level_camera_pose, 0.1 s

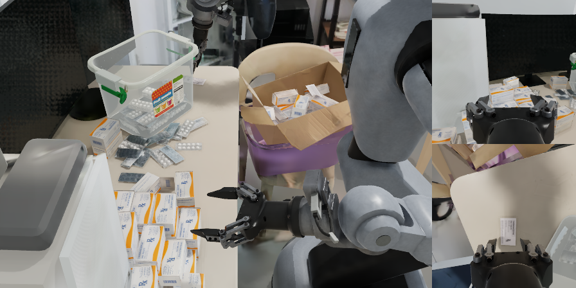R -79 792 1338, -17 98 6, -28 1 -96, 53. L -29 609 516, -91 29 30, 31 -1 95, 90. Camera 847, 0 65 76, 100 0 0
R480698584483598506472501404053 L493652379409529530531499595090

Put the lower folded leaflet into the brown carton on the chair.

R481702585488599503472500404049
